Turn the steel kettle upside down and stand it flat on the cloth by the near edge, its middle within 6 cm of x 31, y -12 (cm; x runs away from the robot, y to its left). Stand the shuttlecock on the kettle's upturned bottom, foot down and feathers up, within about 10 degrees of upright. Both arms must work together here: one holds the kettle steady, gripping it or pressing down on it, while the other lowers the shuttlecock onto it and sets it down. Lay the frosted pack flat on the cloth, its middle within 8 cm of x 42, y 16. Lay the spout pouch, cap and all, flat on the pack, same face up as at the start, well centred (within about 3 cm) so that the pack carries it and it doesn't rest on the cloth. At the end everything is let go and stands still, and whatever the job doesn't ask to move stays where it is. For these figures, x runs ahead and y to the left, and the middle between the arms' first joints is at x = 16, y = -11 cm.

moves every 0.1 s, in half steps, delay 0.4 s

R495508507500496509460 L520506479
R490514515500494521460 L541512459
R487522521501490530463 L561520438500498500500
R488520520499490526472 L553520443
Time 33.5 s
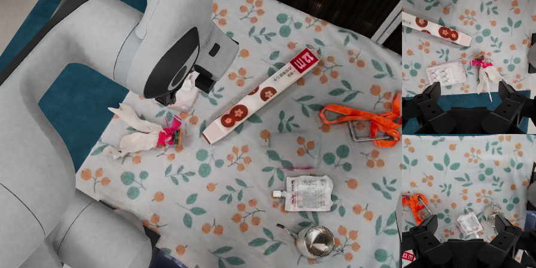C574 R599699274500600501452501412085e541615171 L492701334498600499447498415085e432615234

R488522523498490529481 L553524440
R482522526499488531489 L554524437501494497500
R479522528499486535500 L562528431501494497500
R482518521498488529500 L549524445501494497500
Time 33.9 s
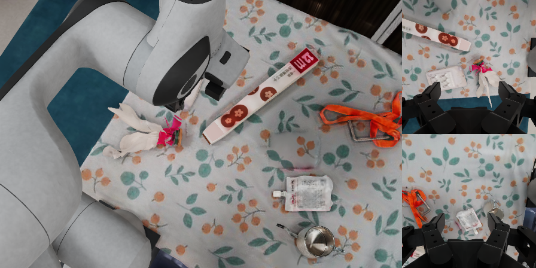C574 R598700275494600502453499412060e543614172 L497702330497600499446498416085e432615233

R482518521499488531500 L551526444503494498500
R481518524498488533500 L553528443503494496500
R480520525500486537500 L562530435503494496500
R485516522499490531500 L548526447
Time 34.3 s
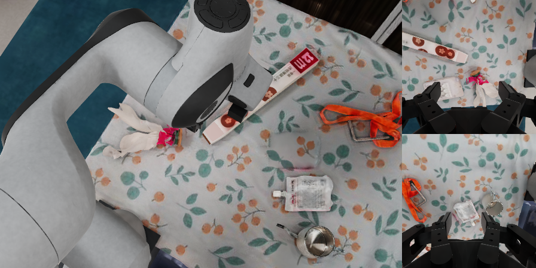C574 R597703278482598502458494410045e548611177 L506704321497600498447497415085e431615233

R486518524501490530500 L550528446
R484518525500488532500 L555532444499494498500
R481520527502486536500 L565536436499492498500
R485516522501488530500 L551532448499494498500
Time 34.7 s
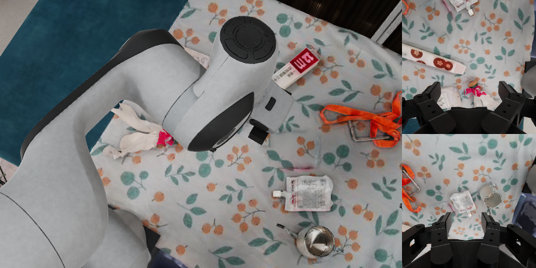C574 R595706281469595502463490408045e554609183 L513706313497600499448498415085e431615233

R488518523501488530500 L553534447
R487520526502488531500 L557536447499494498500
R483520528503488535500 L566538438499492498500
R488518523502490529500 L554532449498494501500
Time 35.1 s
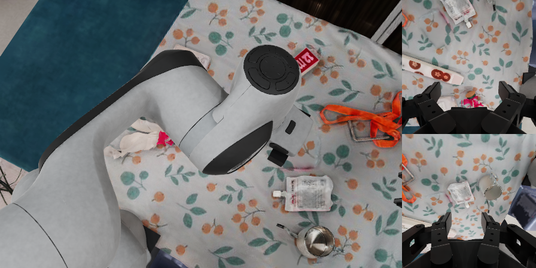C574 R593708283456590502468486406045e558607189 L521709305498600500449499414085e431615233

R489520525502490529500 L559534446498494501500
R487518526503490530500 L565532445497494499500
R484520529506488536500 L575536437497494499500
R489516525504490528500 L560530448496494500500
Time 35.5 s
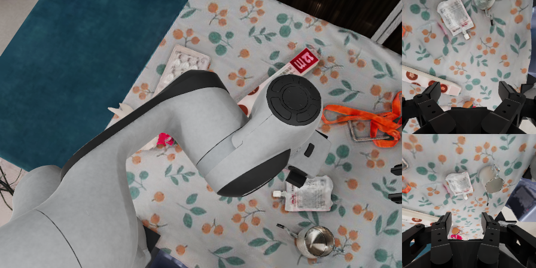C574 R591711286445583501474484405045e563607197 L528712298499600501450500413085e433614235

R490520524505490529500 L562534447496494500500
R489520525506490531500 L565536445495492498500
R486520528506490536500 L574540435496492497500
R490518524504492528500 L559534446495494498500
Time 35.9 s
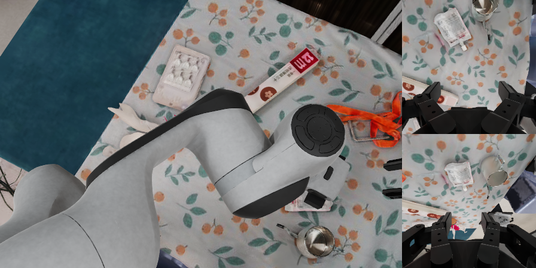C574 R589713289434575501479483404045e567607205 L536716290498600502451501413085e437612237

R491522525505492529500 L562538442496494500500
R490522526506492531500 L564542443496492500500
R489522529508492535500 L570548437496492500500
R495518524507494528500 L558542452496494500500
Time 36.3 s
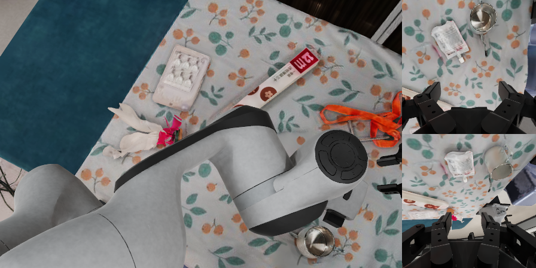C574 R587716291425566500485483403045e570608214 L543720283499600502453501412085e442610241

R497520523507494528500 L557548454497494499500
R497520523509494532500 L560554459498492501500
R494520526511494535500 L564562455498492501500
R497518523508494530500 L553552463498492501500
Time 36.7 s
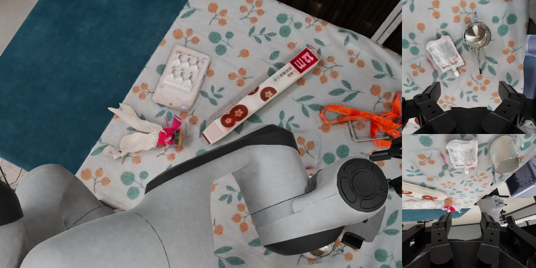C574 R585718294417556500490484402045e574611223 L551725274499600501454500411085e448609245

R497522523508494530500 L549562465496492500500
R494522526508494530500 L544570473496490500500
R492520527510496531500 L541576475496490500500
R495518524509496529500 L538572474496490500500
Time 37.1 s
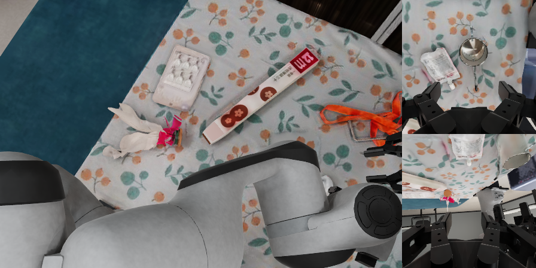C574 R583721297411545499494487401045e578615232 L558731267500600502456501410085e457608250

R494522526510496534500 L529554479493492499500
R492522527512496537500 L523534485493494499500
R493522529512496537500 L517518493495496498500
R497520523509498529500 L512508498
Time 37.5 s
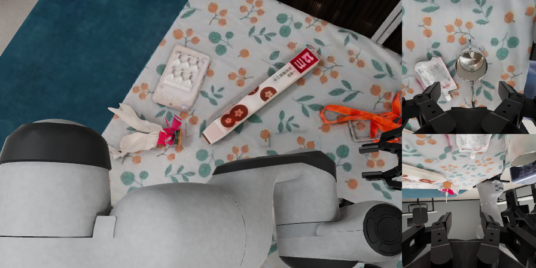C574 R582724299406533499497489401045e582620240 L562739263500600503459502409085e466608259

R498518522508498526500 L511506499
R497512520508498523500 L508506498
R497508520509498525500 L506506499
R497510520509500525500 L503506498
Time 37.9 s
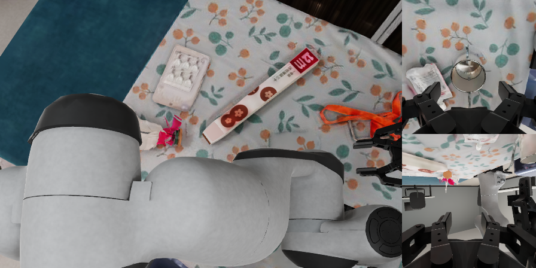C574 R580726302402520499500493400045e587626247 L565744261499600500461500408085e472609265

R497512520509500525500 L502504499
R500512516508500523500
R501508511505500518500
R502504508505500513500
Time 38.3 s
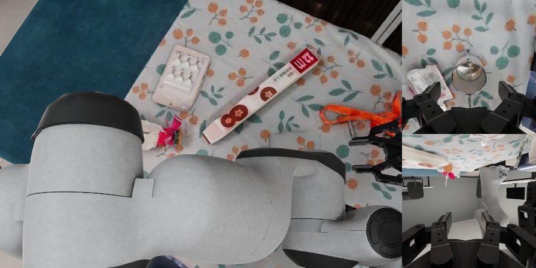C574 R579728304401511498501496400045e591632251 L566744261500600500462500408085e472610266

R504500507503500510500
R504496507504500507500
R503496505504500507500
R502498503503500505500
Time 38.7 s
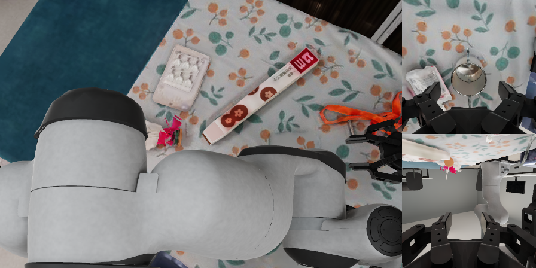C574 R578730306400503498502498400045e593636254 L566744261500600499462500408085e473610267

hold
hold
hold
hold
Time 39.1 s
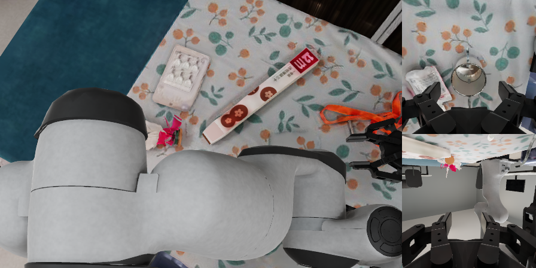C574 R579729306400501498502499400045e594638255 L566744261500600499462500408085e473610267

hold
hold
hold
L497522504500498500500
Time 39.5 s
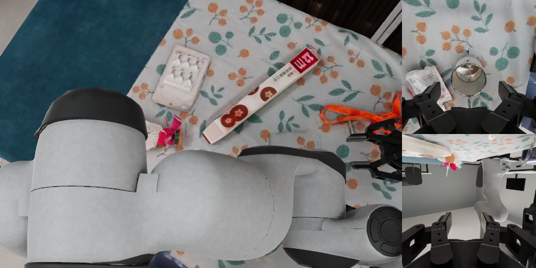C574 R579730306400500498502500400045e595639255 L566744261500600499462500408085e473610267

L496540505500494500500
L494554506500492500500
L494552501497494502500
L494552497495496503500
L496548493
L498542492
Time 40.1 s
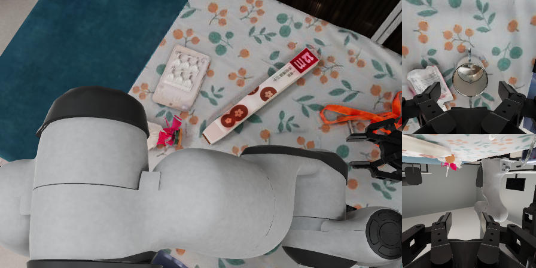C574 R579730307400500498502500400045e595639256 L566746262501600502463502407085e474610268

L500534491
L501530493
L501528493
L502528495
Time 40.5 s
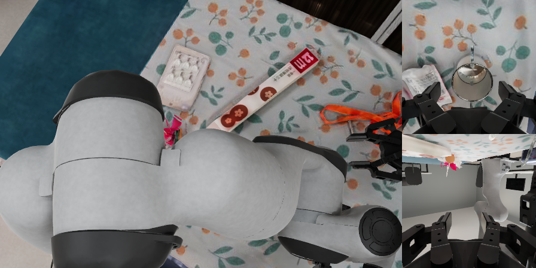C574 R579730307400500498502500400045e595639256 L565752263500600501465501406085e478612273

L502530495
L502530495
L503524494
L503518494
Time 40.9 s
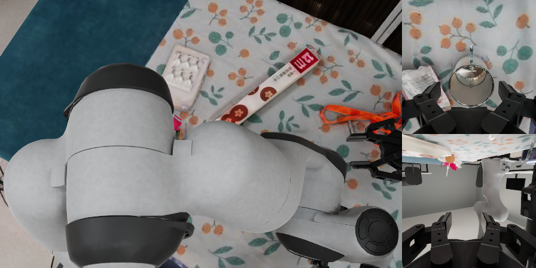C574 R579730307400500498502500400045e595639256 L565755263500600501465501406085e481613275

L503512494
L504510495
L504510495
L505510497
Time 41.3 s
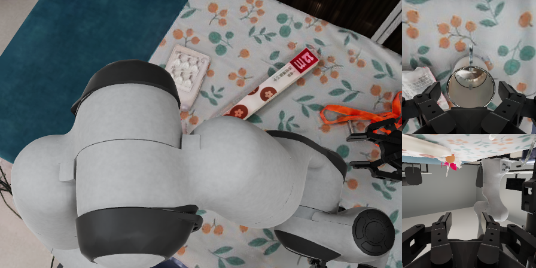C574 R579730307400500498502500400045e595639255 L565757262500600501465501406085e482614277

L504508495
L505506497
L503504498
hold
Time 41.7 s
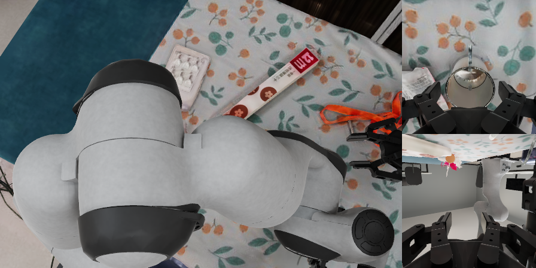C574 R579730307400500498502500400045e595639255 L565758262500600501465500406085e483614277

hold
hold
hold
hold
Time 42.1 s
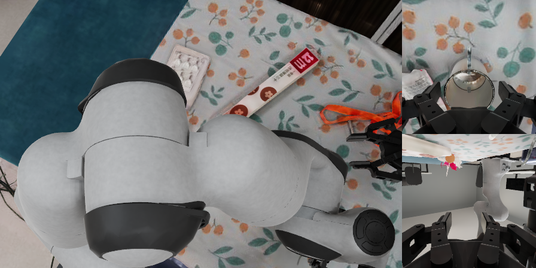C574 R579730307400500498502500400045e595638255 L565759262499600500465500406085e484615278

L498498501502500499460
L498498501502500499460
L498498501500500500460
L498496501500500500460
L497498502500500500460
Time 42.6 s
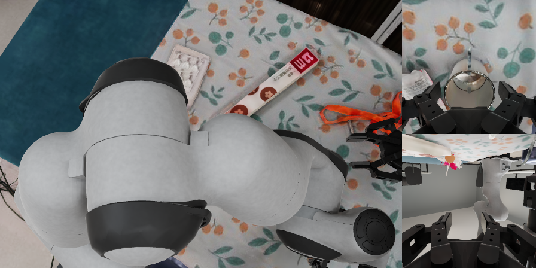C574 R579730306400500498502500400045e595638255 L565759262500600500465499406083e484615278

L497498502500500500460
L497468502500498500460
L497438502
L496410505501498497490
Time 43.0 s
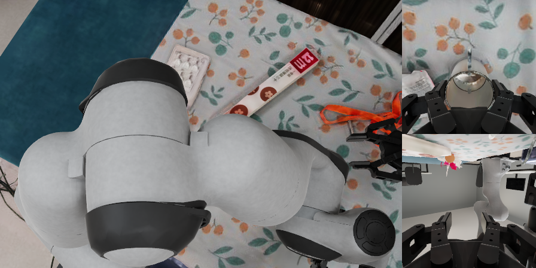C574 R579730306400500498502500400045e595638255 L566759262500600500465500406064e484615278

L492418509
L480414525507494492490
L466416537506486485490
L460424543506484485490
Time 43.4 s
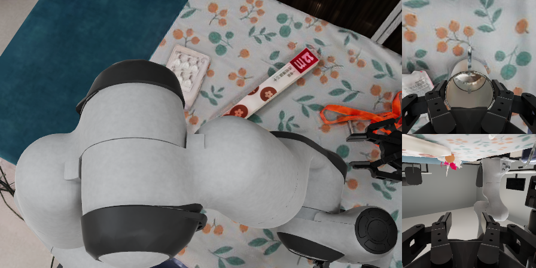C574 R579730306400500498502500400045e595638255 L567756261501600497467498406064e482614276

L449432565508482482490
L444440580508482482490
L441446591506480478490
L452462570506488483490
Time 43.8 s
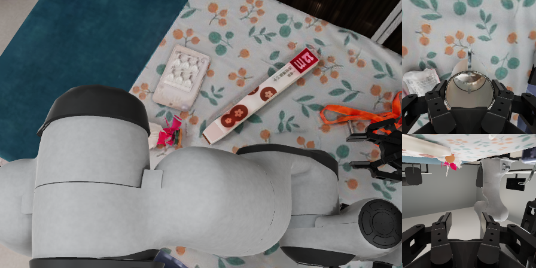C574 R579730307400500498502500400045e595638255 L568744261506600496473498404064e472610266

L453470568505490484490
L452476566503490485490
L451476576500490484490
L458482560501492486490
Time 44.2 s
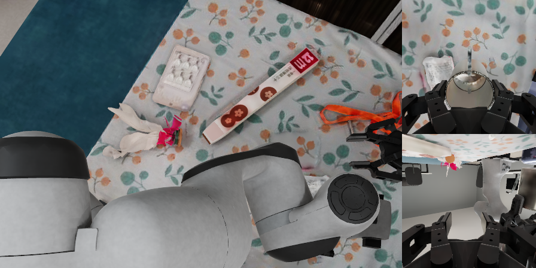C574 R579730307400500498502500400045e595638255 L563736272515599498484500401064e460608254

L457484563501494486490
L456486564499494487490
L452486573499492487490
L460488559500494488490
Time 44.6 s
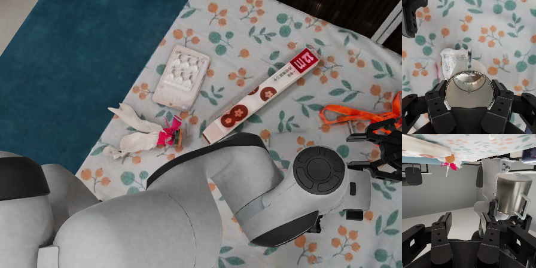C574 R579730307400500498502500400045e595638255 L557732282522598499492501400064e453608250

L460490559500496488490
L459492562500496488490
L456492573499494487490
L463494557500496488490
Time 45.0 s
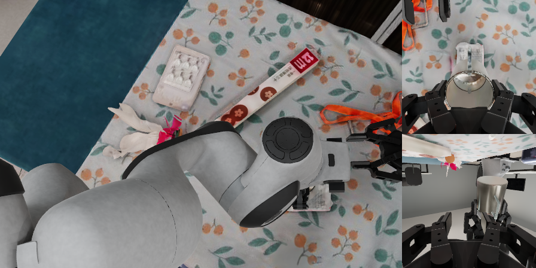C574 R579730307400500498502500400045e595638255 L552731293527596500497500400064e449608249

R470500501 L475494533502500492490
R440500499 L487496510502502495490
R420498501 L495494498
R412494503 L495494496
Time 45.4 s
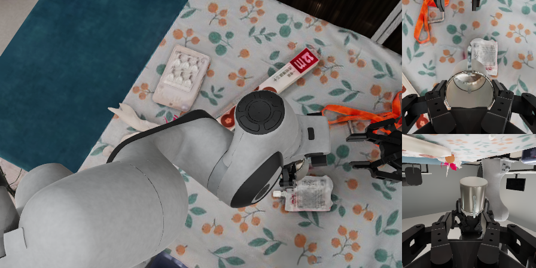C574 R579730307400500498502500400045e594638255 L546730303531595500502499400064e447608250

R421490506 L495494496503504496490
R435488507504504503500 L495494496503504496490
R456490507504506503500 L495496496
R467490507504506503500 L498496497e496504481
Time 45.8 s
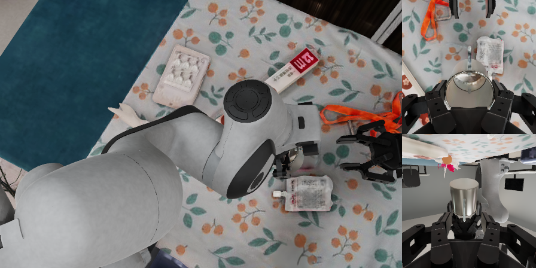C574 R572731306400501496504498400045e592637255 L544730307533595500504499400064e446608251

R473492509504508503500 Le500502484
R475492509504508503500
R474494510504506503500 L497502504
R474494510504506503500 L498502508
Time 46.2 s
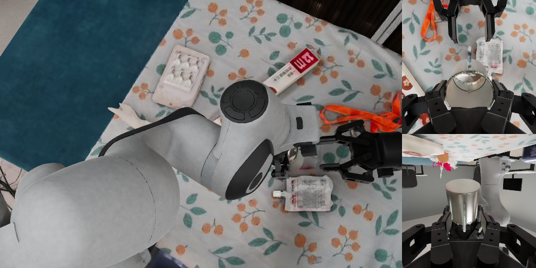C574 R563730305400501494506498400045e588634255 L544730306534594500502499400064e445608250

R475494512505506502500 L498502505
R475494512505506502500
R482492513506506503500
R488492511505504504500
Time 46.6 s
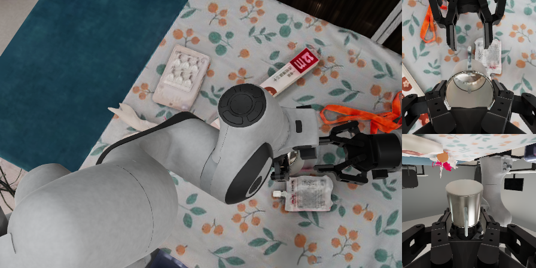C574 R560730305400501495505498400045e587632254 L544729305535594501502500400064e445608248

R492494511505504504500
R495494512505506504500
R495494512504506503500
R495494512505506502500
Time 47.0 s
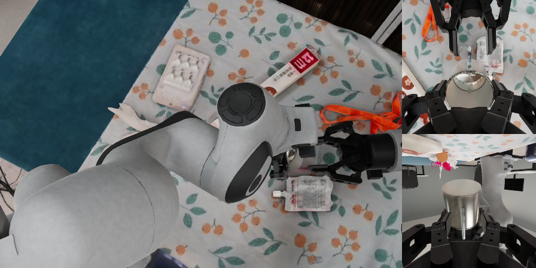C574 R557730305400501495505498400045e585631254 L544729306534594502502501400064e445608248

R496496509505504502500
R497496506
R500498504
hold
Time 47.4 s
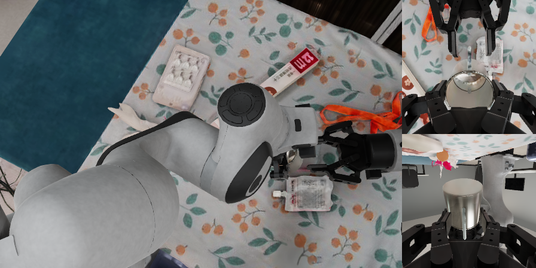C574 R556730305400501496504498400045e585631254 L544729306534594502502501400064e445608248

hold
hold
hold
hold
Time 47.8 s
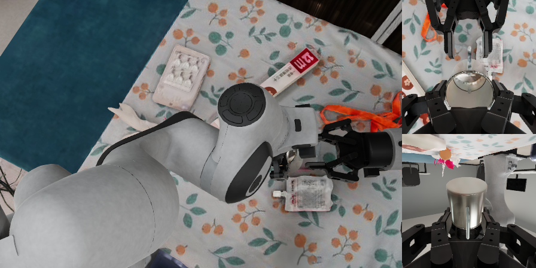C574 R556729306400500497503500400045e585631254 L544729306534594501502501400064e445608248

hold
hold
hold
hold
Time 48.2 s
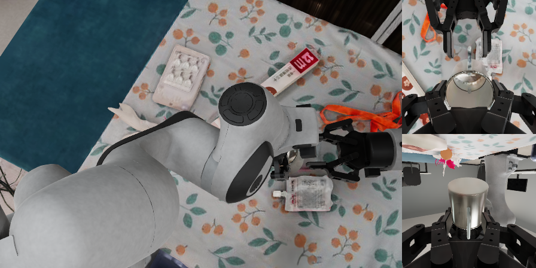C574 R556729306400500498502500400045e586631253 L544729306534594501502500400064e445608248

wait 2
R499500498500500500460
R499500498500500500460
R500500500500500500460
R500500500500500500467
R500500500500500500476
R500500500500500500484
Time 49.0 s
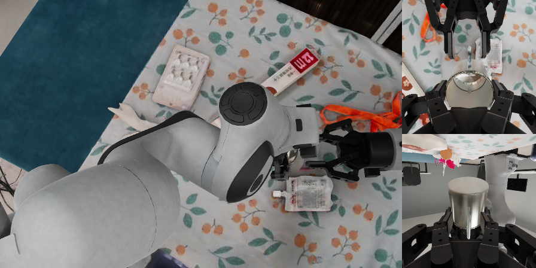C574 R556729306400500498502500400038e586631253 L544729306534594501502500400064e445608248

R501500502500500500493
R503500501500500500494
R503500501498500501495
R503500501498500501495
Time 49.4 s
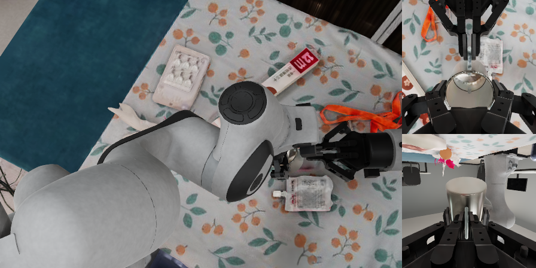C574 R556729306400500498502500400006e586631253 L544729306534594501502500400064e446608248

L499498498500502500521
L499494498500502500521
L487468498500502500521
L474440499500500500515
L463426500501500502506
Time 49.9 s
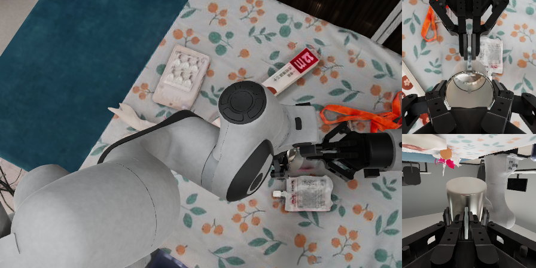C574 R556729306400500498502500400006e586631253 L544729306534594501502500400064e445608248

L436428513503500505500
L413442524504498507500
L399458529503496510500
R500498500468498500495 L388482533504496511500
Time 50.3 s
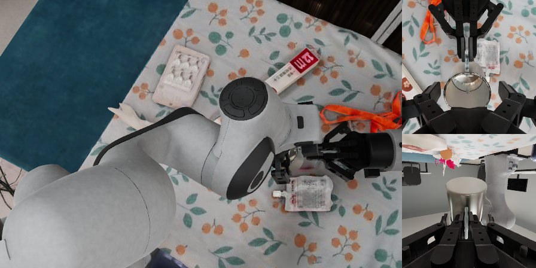C574 R556730306400500498502500400006e586631253 L544726305535594499500498400085e443609246

R500498500440498499495 L382498532504498511500
R500498500418498498495 L380508531504500511500
R498498501408498499495 L380518531504500511500e480540431
R498498501402498498495 L380522531504500511500e488538433
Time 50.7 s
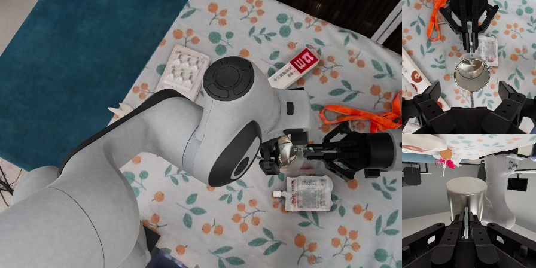C574 R556730306400500498502498400006e586631253 L536716308533594498499498400085e434613237

R497498502401498499495 L381526530504502511500
R495496503401498499495 L383532529504502511500
R495496503399498500495 L387538527504502511500
R495496503400500501495 L390542525503502510500
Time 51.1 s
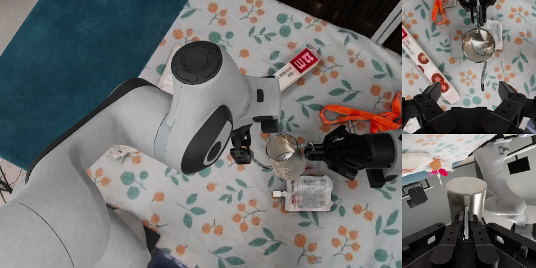C574 R557730306400501498501459409006e585631253 L523716313529596498499499400085e430617230

R496496505400500501495 L394552523501502511500
R497496504400500501495 L395560522501500511500
R497496504400500501495 L402564521501500511500
R496496505399500500495 L409576521502500512500
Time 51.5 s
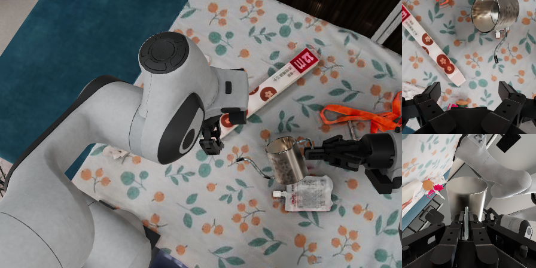C574 R556730306400501498500419441006e584631254 L508719318525597499497500400085e431619225

R496496505399498500495 L414586519501500513500
R495496503400498501495 L418590517502500515500
R496496505400498501495 L429596512501500513500
R496498505399500500495 L442600507501500513500e633504553
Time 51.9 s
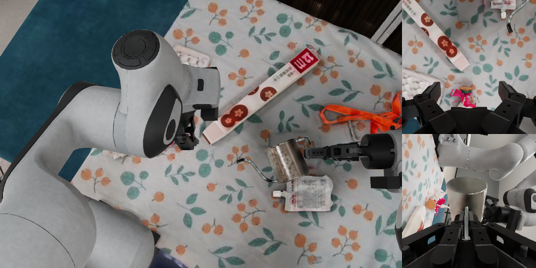C574 R557730306400501498499401489006e583631254 L497726322523597499496500400085e440620221

R497498506399500500495 L450600505501500513500e579474587
R497498506385500500495 L462574501499500510500e534466577
R496498505371500499495 L470548501498498505500e509466561
R480510481395500493495 L478530501
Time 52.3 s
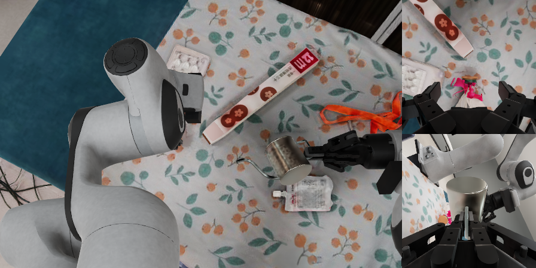C574 R556729306400501498498409540006e582631255 L488738325519598499494501400085e469623219

R465522458427498484495 L479520503
R460524449455498482495 L480514505
R448528433467496475495 L481510506502496503500
R445526419472494470495 L481510504e517506502
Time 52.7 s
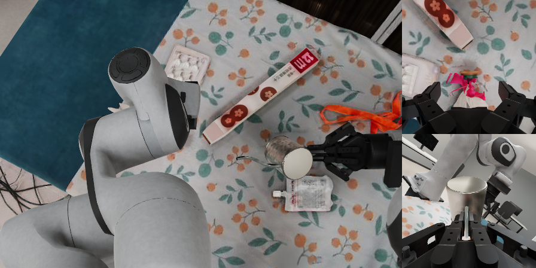C574 R556730306400501498498446584006e581631256 L485747325515599498493500400085e478622226

R451516425478494473495 L484508500e519510496
R448514419479494471495 L488506500
R448516417478496469495 L493502499
R454516423480496472495 L496498497
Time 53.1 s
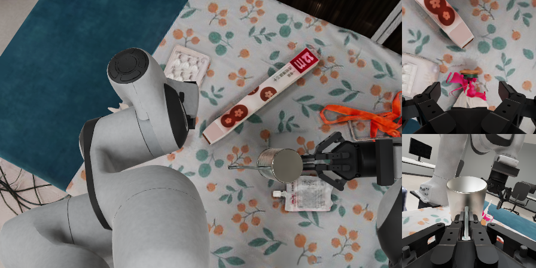C574 R552735301400508497494472596006e577629255 L484748326515599499493500400085e478620228

R452520419481496474495
R451526417482494476495
R454532418484494475495 Le511514482
R455542420486494480495 Le510514485
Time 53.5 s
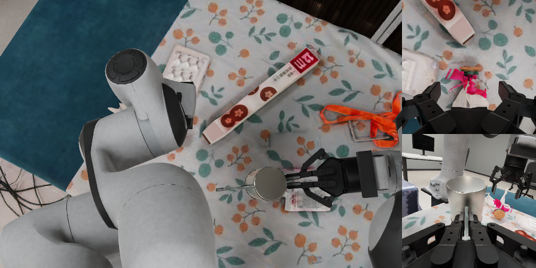C574 R545740292402520493490485598006e572624250 L483749326515599499494499400085e480621229

R455548424492494486495
R459548431496496489495
R468538451499498494495
R473538465
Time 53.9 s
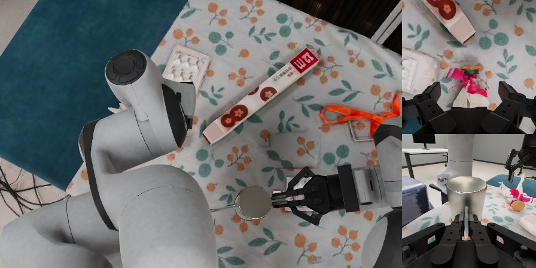C574 R539746282405529490488496599005e569620245 L483749326514599499494500400085e480621228

R479540475505498497495
R481544479505498497495
R482542480505498497495
R484536484506496499495
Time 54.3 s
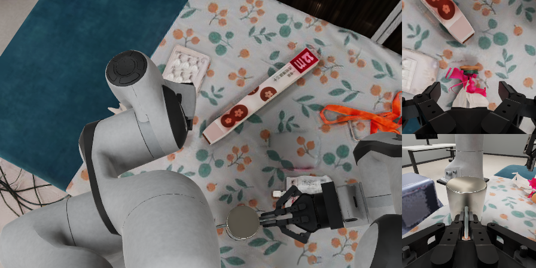C574 R534752273407533487487502599005e567619245 L483749325514599500494500400085e481623227

R488532486506496499495
R491530492506496499495
R493526495506496499495
R495528498506496499495
